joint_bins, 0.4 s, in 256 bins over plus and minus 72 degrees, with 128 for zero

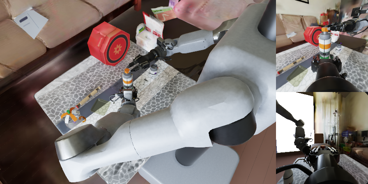R joints -37 46 -24 74 51 29 -52, 459 -25 294, 22 98 2, 98 -22 1, 26. L joints 4 -49 87 -94 -64 -17 -20, 460 -14 154, 58 -67 -46, -75 -66 0, 56. Camera 28 449 992, 36 -46 -82, -79 -62 0

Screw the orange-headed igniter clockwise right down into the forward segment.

128 128 128 128 128 128 128 158 128 128 128 128 128 128 128 43
